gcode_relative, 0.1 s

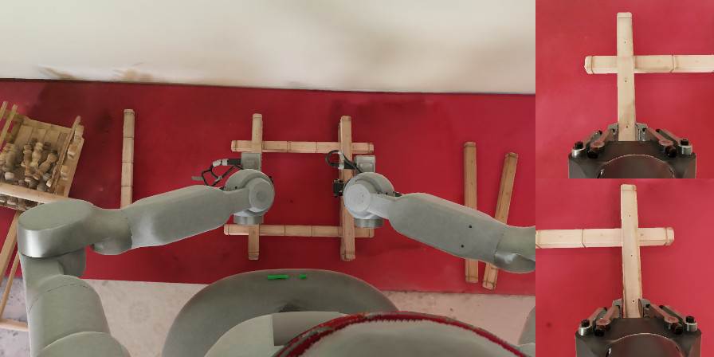R 438 -146 63, 34 0 -94, 0 -100 0, 20. L 440 85 66, 34 0 -94, 0 -100 1, 22. Camera 114 47 1247, 27 1 -96, 2 -100 0

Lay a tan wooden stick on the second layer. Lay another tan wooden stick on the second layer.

T1 G91 G1 X0.0 Y0.0 Z0.0 A0.0 B0.0 C0.0 S0.5
T2 G91 G1 X0.0 Y-0.4 Z0.1 A0.0 B0.0 C0.0 S0.0
